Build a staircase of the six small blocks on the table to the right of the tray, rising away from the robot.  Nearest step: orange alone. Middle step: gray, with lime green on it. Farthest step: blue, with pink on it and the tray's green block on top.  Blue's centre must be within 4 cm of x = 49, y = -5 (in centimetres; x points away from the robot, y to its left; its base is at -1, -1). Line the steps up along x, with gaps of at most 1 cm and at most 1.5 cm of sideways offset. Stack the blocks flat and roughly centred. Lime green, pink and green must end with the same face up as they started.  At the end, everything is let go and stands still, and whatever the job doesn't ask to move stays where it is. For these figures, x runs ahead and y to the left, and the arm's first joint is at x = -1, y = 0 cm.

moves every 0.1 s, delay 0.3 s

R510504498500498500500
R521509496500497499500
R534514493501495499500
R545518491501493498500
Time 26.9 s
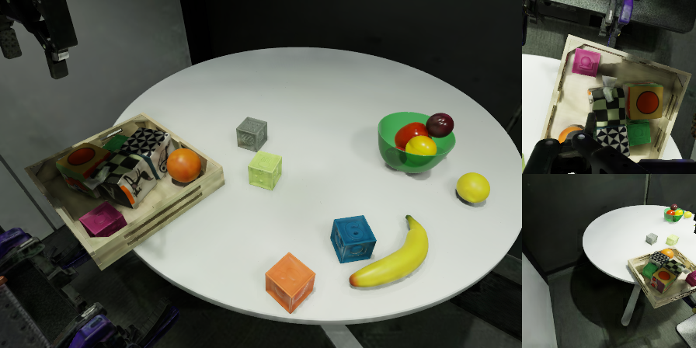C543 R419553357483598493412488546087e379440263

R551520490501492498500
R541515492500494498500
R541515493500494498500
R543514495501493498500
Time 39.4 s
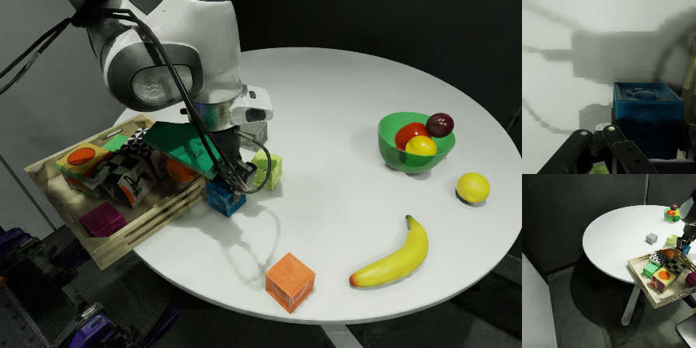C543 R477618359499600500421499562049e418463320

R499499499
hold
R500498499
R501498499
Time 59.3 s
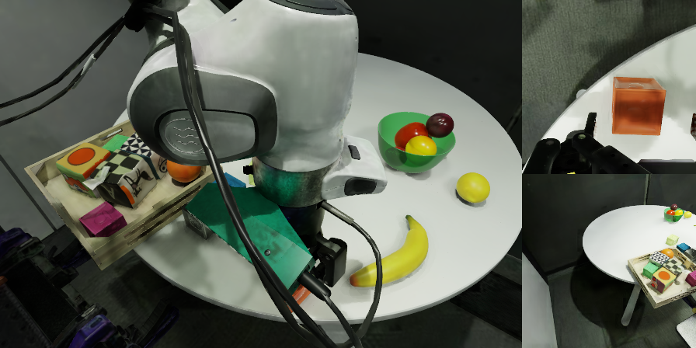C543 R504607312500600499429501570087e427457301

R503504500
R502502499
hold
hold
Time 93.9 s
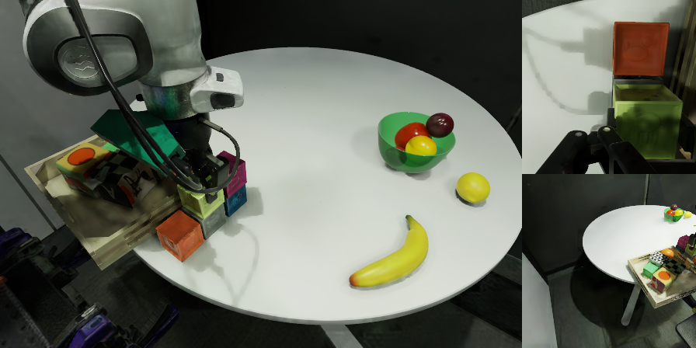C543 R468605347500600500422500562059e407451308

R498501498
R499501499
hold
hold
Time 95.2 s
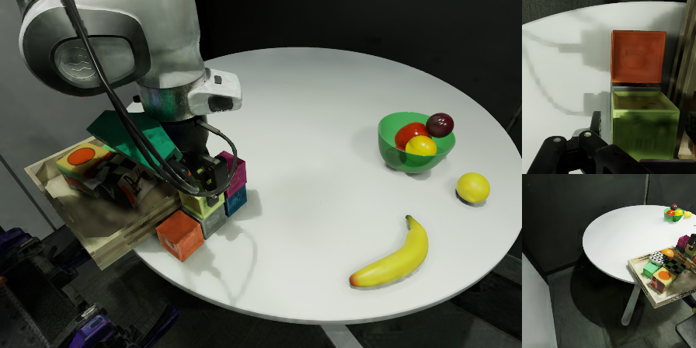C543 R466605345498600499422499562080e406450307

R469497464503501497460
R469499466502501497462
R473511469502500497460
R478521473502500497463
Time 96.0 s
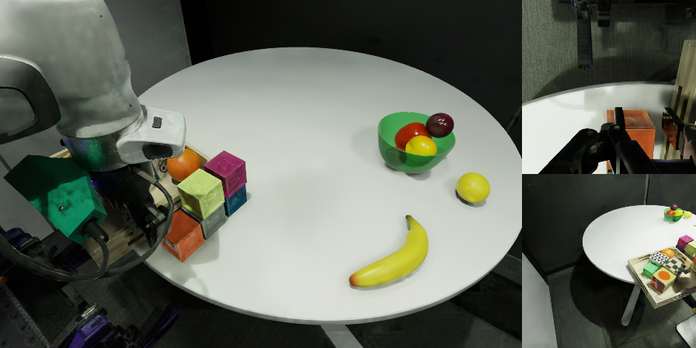C543 R449608326497600500422497563037e404445298

R514527501498500497500
R518522506
R518517508
R517512510
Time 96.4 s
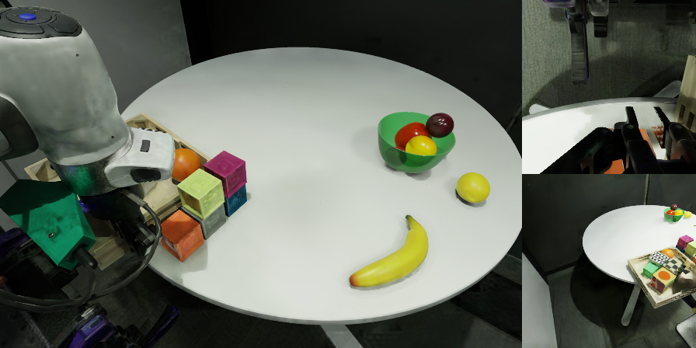C543 R446614324498600501422498562021e408448302

R515510508
R514508508
R514507507
R513507507
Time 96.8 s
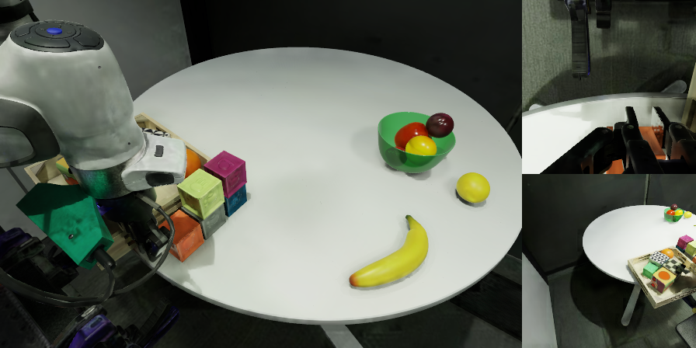C543 R449617326498600501422498562021e412451305

R512507507
R510507505
R507507503
R505507501
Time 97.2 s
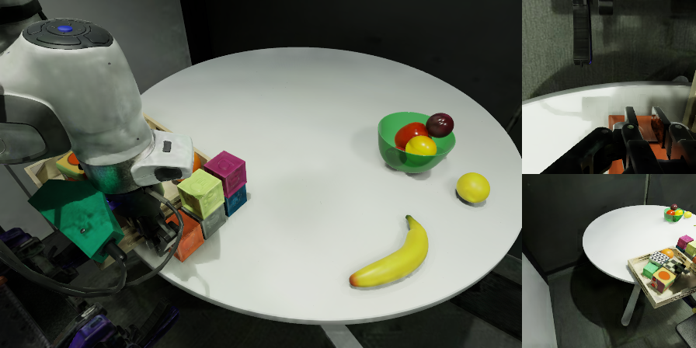C543 R452617329499600501422499562021e412452307

R504507501
R504507500
R504506501
R503505501
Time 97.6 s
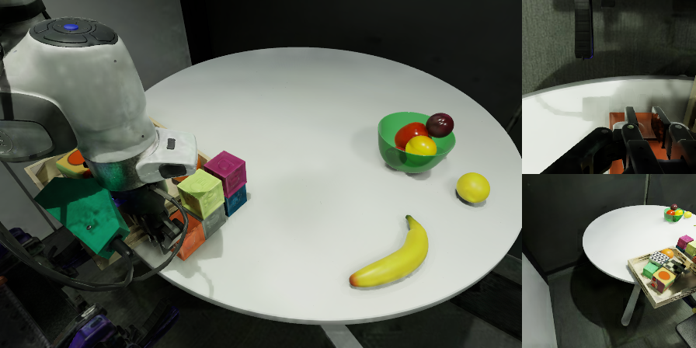C543 R453617329500600501421499562021e412452308

R503503501
R502501500
R501499500
R500498500
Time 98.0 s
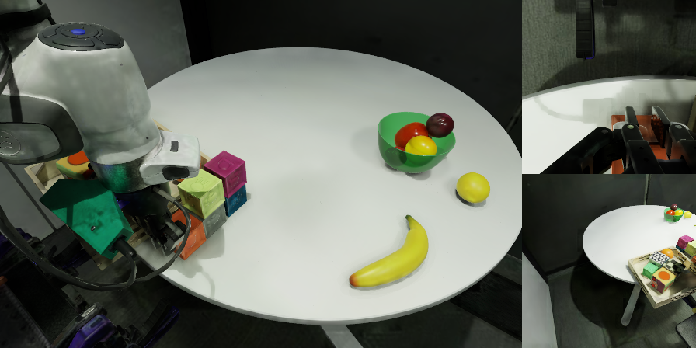C543 R454619329500600500422500562021e413454309

R500498500
R500498500
R500498500
R500498500
R500498500
R500498500
R500498500
R501498501
R502498502
R502498502
R502498502
R501498502
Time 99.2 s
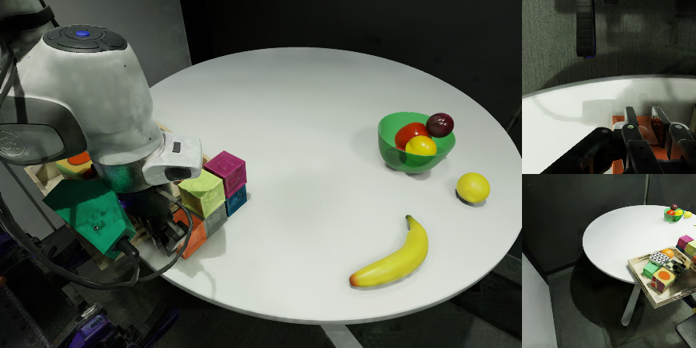C543 R454619330500600499422500562021e413454310

R500499502
R500499502
R500499502
hold
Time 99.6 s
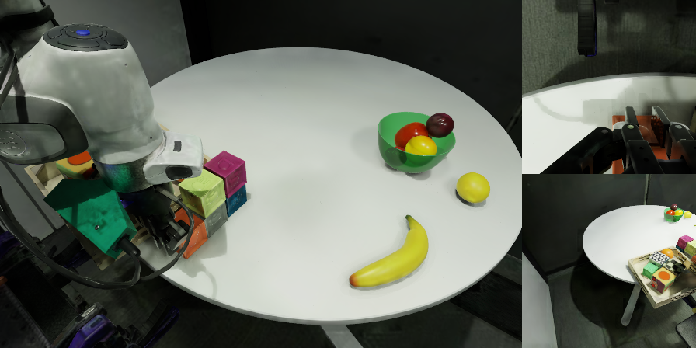C543 R455619330500600499422501562021e413454310

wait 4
R492499491
R485497482
R480476478
R477455477
R478433489501503500500
R472420504503506501500e453455374
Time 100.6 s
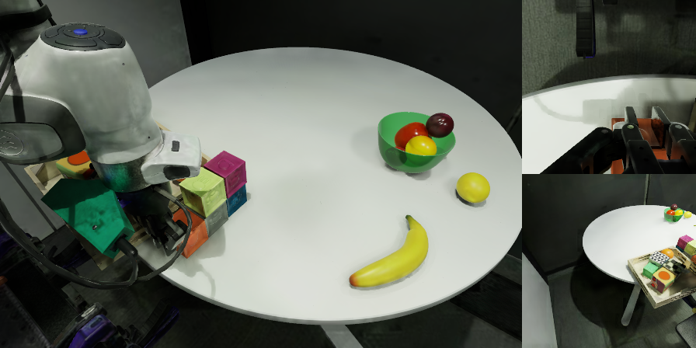C543 R453619329500600499422500562021e412453309

R470435508504506503506e467466386
R468444517504512503506e475476401
R469452524503517502505e479485422
R472463529503518501500
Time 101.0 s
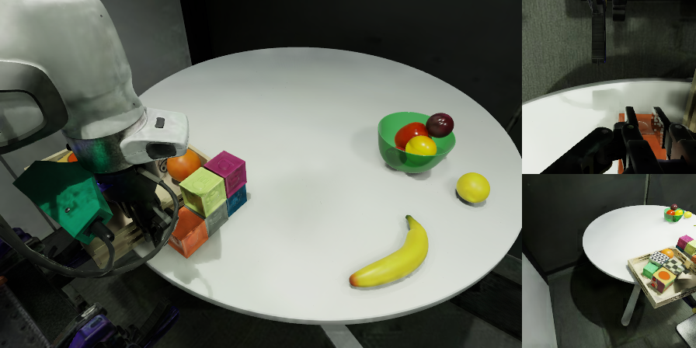C543 R453606326502600497422503563022e403445297

R475478536502519501500
R479491540500519501500
R484500537499518501500
R485503541498519501509
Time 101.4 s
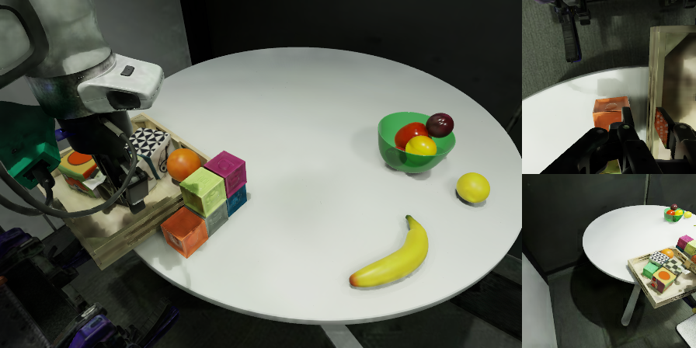C543 R446593334501600500432500574028e397440277

R486506542497520501509
R488508537497518501507
R487509539497519500500
R486510540497520500500
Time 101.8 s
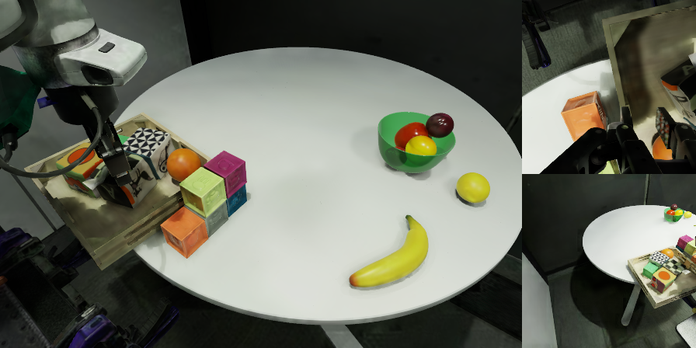C543 R439590345500600503448498585033e395440278

R487509535497518501500
R485509538497519501509
R484510540497521501509
R486510536497518501507
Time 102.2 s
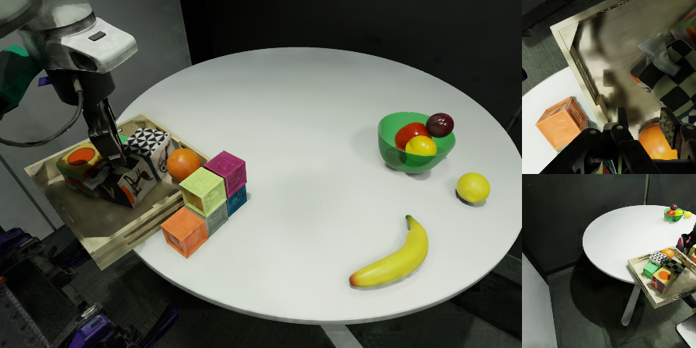C543 R435590356501600503465497594037e395441286

R484510539497519501504
R482511541496520501500
R484511537497518501500
R482511539497519501500
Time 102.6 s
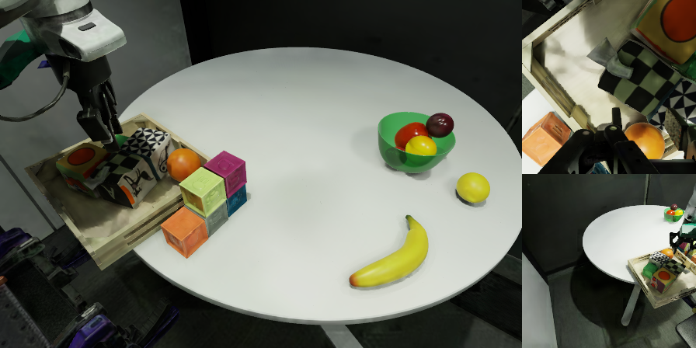C543 R430590367501600503484497599046e393442293

R481512541497520501500
R484512536497518501505
R484517536497517501509
R485522532497516502508
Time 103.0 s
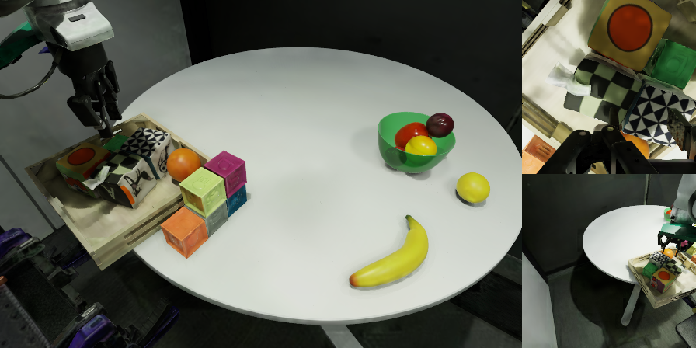C543 R425590378501600503503497600051e391444299

R486524529497515502500
R488524526497512501500
R491521519497509501500
R493522513497506501500
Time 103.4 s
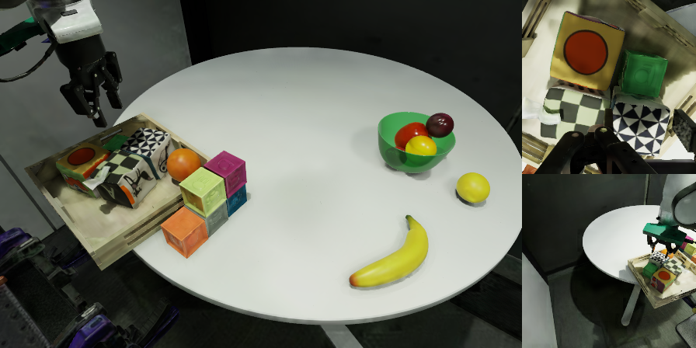C543 R421592387501600503520497598059e389446306

R494522508498504502500
R495522505498502502500
R495522504
R496521505
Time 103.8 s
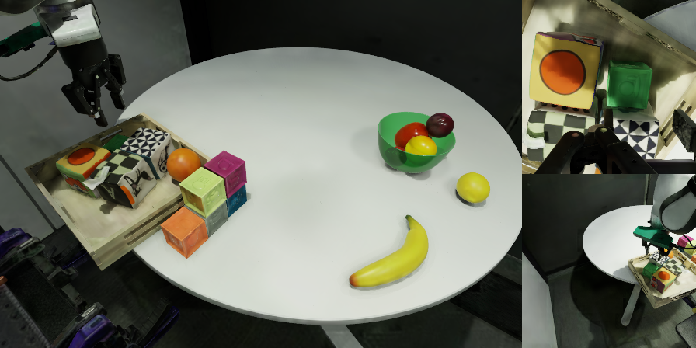C543 R419595392501600502528498596059e388449312

R497521506
R497521506500501501500
R498519506
R499516505
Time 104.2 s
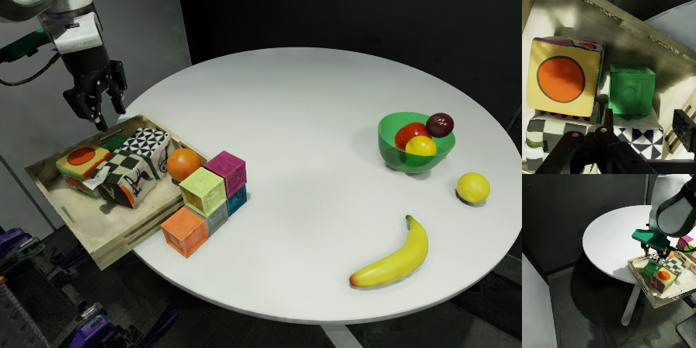C543 R418598392501600500530500596059e387451315

R499514505
R499512505
R499511505
R499511504
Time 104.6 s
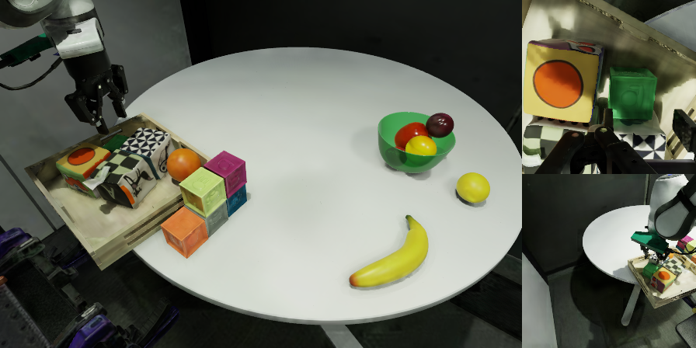C543 R418600393501600500530500595059e387452317

R500511503
R501508502
R501505502
hold
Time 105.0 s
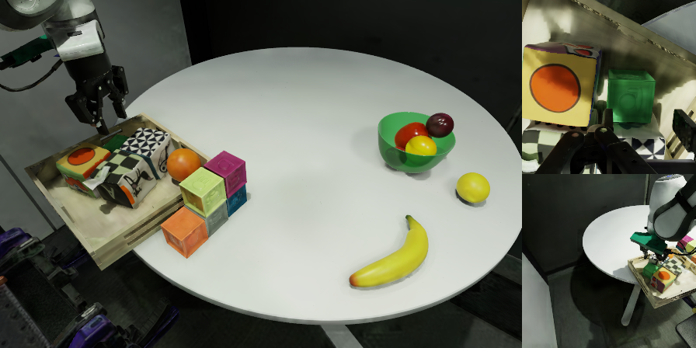C543 R417601393500600500531500595059e387453318

hold
R499497500
R499497499
R499498498
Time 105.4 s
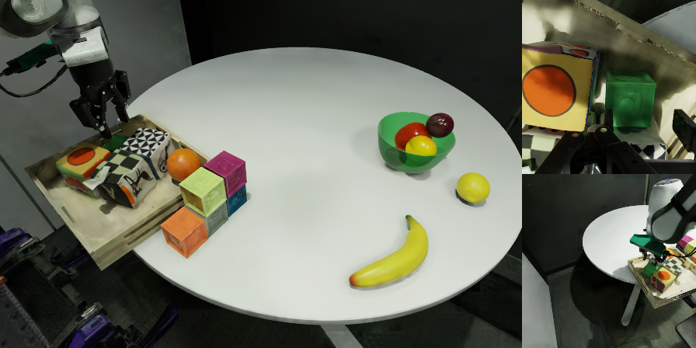C543 R418604394500600500531500595059e388454320

R499498498
R499498498
R499498498
R499498498
R499498498
R499504498
R499510499500502500500
R499515499
R500520499
R501522499
R502521499
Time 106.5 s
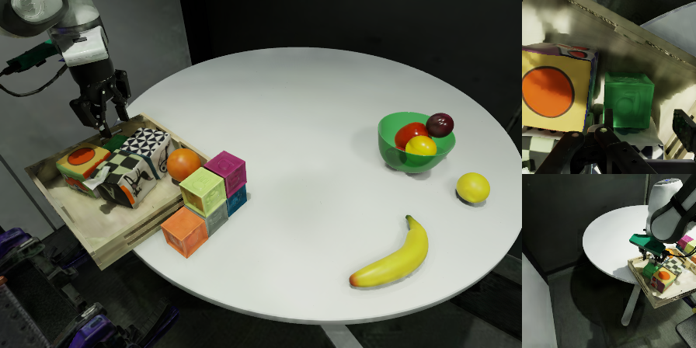C543 R417604394500600500531500595059e388454320

R503516500499501499520
R503512501500501499520
R503508503500501499518
R502506504500501499509
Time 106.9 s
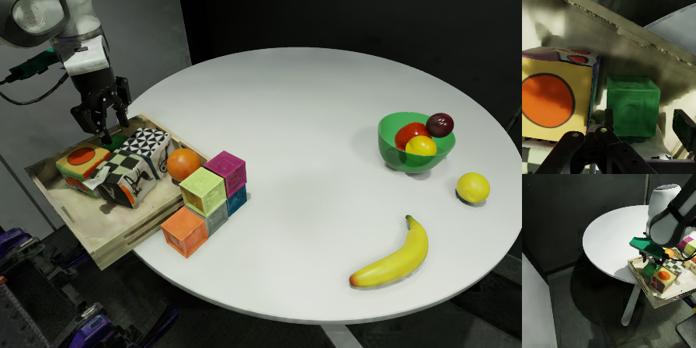C543 R417608394499600500532500595060e388456322

R502506503
R502506503
R502506503
R502505503
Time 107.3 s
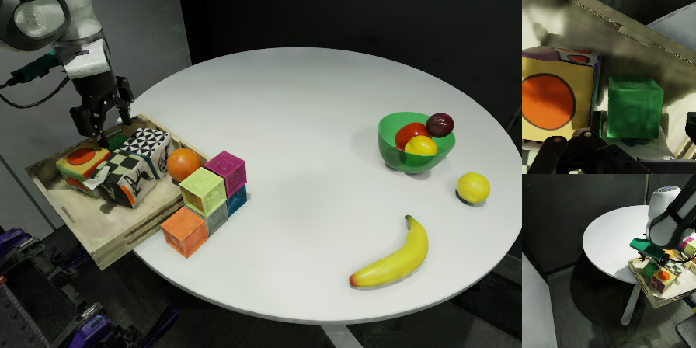C543 R417609393500600500532500595079e388457323

R501504503
R500502502
hold
R499503500
R499506500
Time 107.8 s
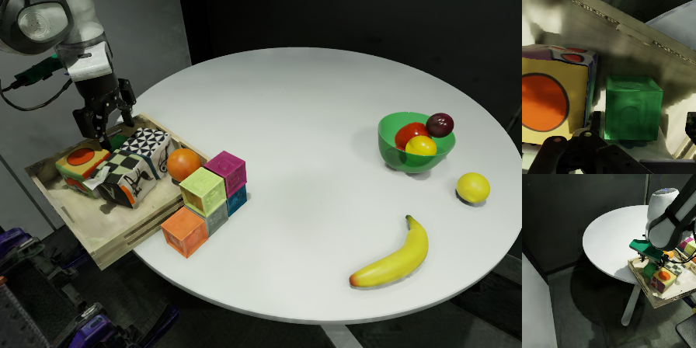C543 R417610394500600500532500595079e388458324

R500510499
R500513499
R501514499
R501514500
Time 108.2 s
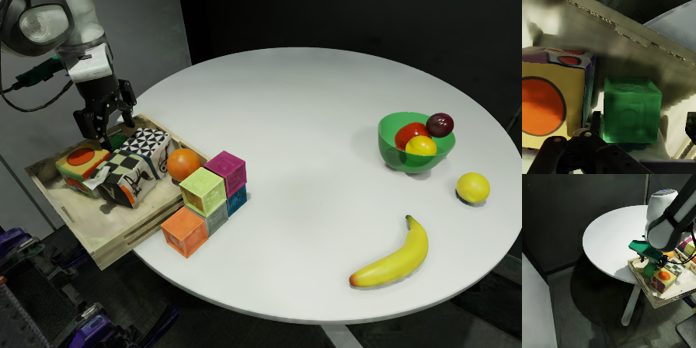C543 R417611394500600500533500594079e388459325

R502510500
R502506500
R502502500
hold
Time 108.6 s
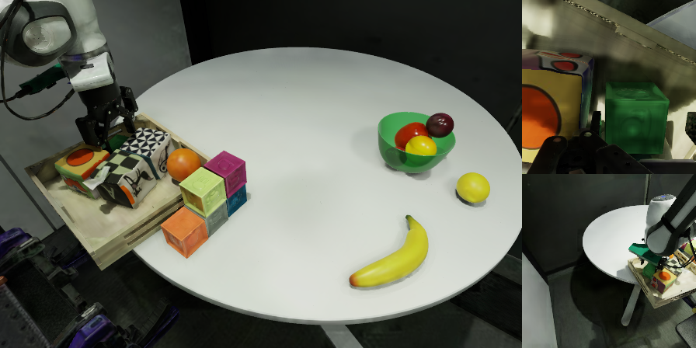C543 R417615394501600500534500594079e388461328

R501498500501498501460
R500498500500498501460
R500498499500498501460
R500498499500499500460
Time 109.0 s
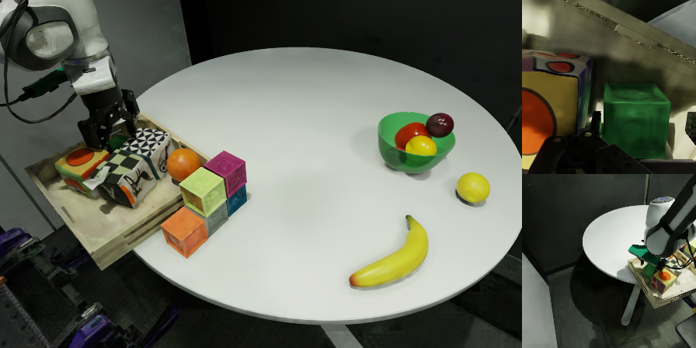C543 R417617394501600500534500594078e388462329

R499498499500499500460
R499498499500500500460
R499499498500500500460
R499499498500500500460
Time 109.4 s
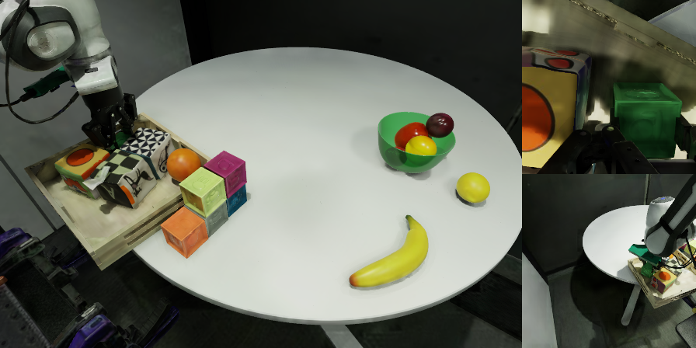C543 R418616394500600500533500594049e389462329

R499499498500500500460
R499499498
R499499498
R499499498
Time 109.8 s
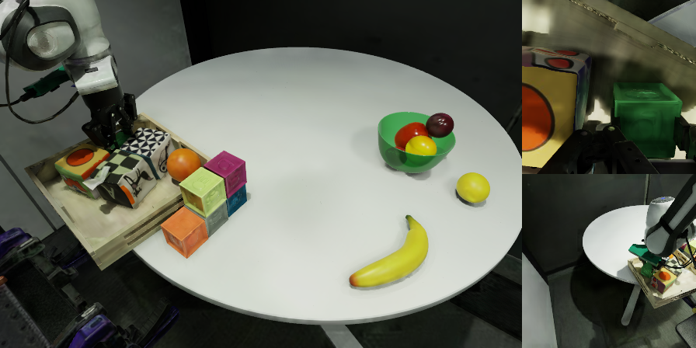C543 R418616394500600500533500595049e388461328

R499499498
R495489498
R491478498
R492456498
R494436496
R501422491
R507415486498503500490
R522422476498506501490
R535433467498508500490
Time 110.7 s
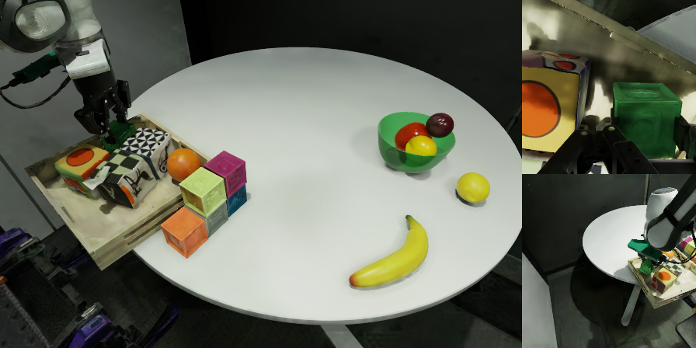C543 R416607396500600501531498595049e387456322

R542456463498509500490
R544474463498509500490
R543488465498509500490
R532495474497506499490
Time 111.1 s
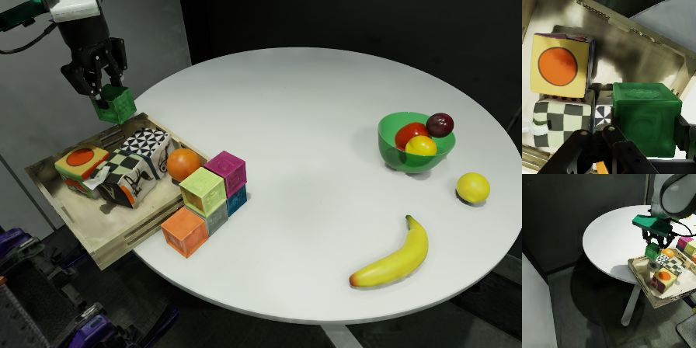C543 R423585392500600502535498594049e389447306

R532498476497505499490
R535499477497505499490
R541500475498506499490
R535499478498505499490
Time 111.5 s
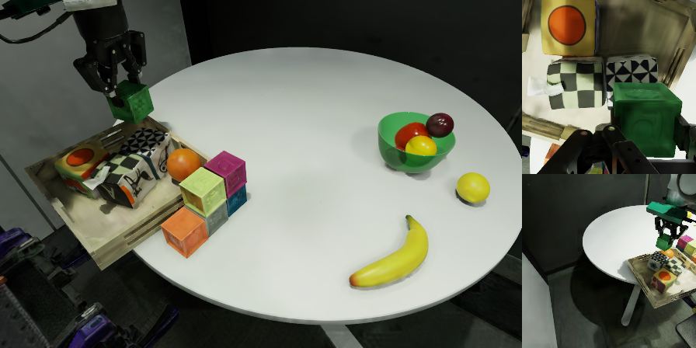C543 R435580384499600502543499590049e392444299

R537499478498505499490
R538500478498505499490
R542500476498506499490
R535501480498505499490
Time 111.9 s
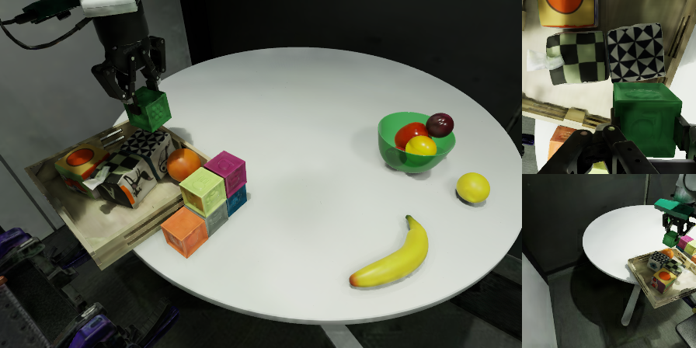C543 R444581378499600501548499588049e394444298

R537502480498505500490
R539503480498505500490
R544504479498506500490
R538504484498505500490
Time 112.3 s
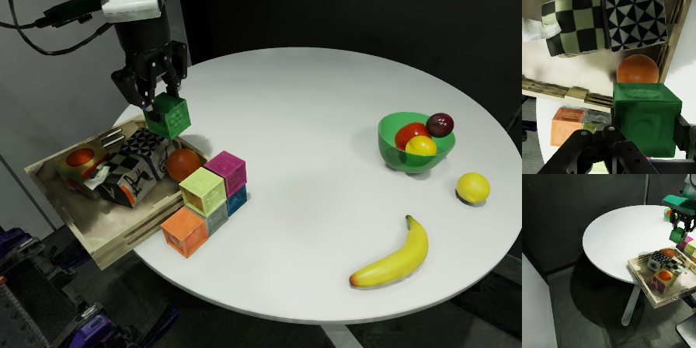C543 R454580372500600501552499585049e396444297

R540506485498506499490
R538507488498505499490
R538508488498505499490
R537508490498504499490
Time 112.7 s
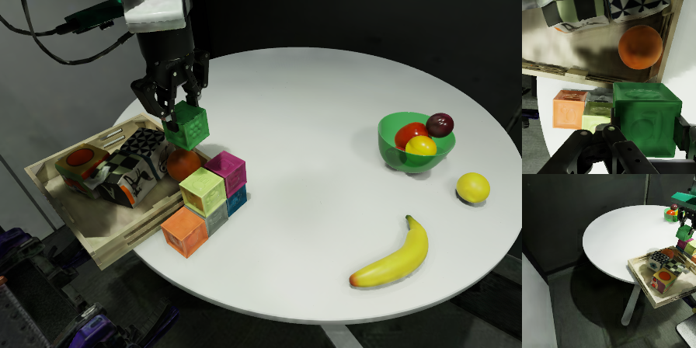C543 R464581365499600502557499582049e399444297

R534508491498504499490
R527506496498503498490
R521508499498502498490
R516510502
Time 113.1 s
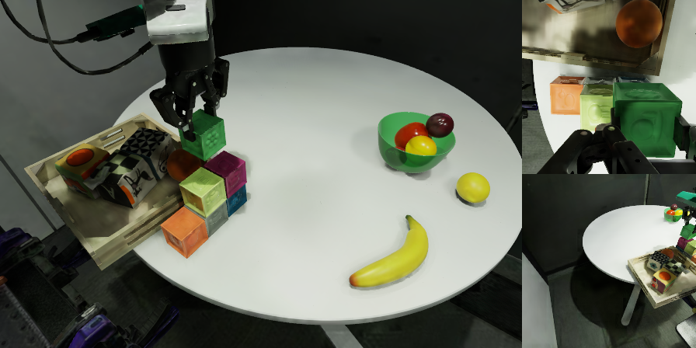C543 R471583360499600502560499580049e400445299

R514511503
R515512503
R515513503
R515513504
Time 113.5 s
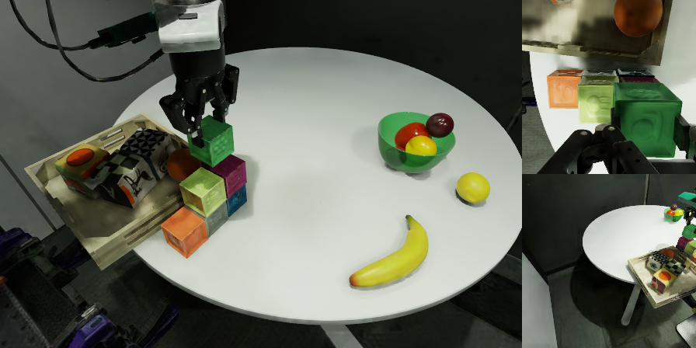C543 R474584359498600502562500579049e402446301

R515512504
R514508504
R514505504
R513503505
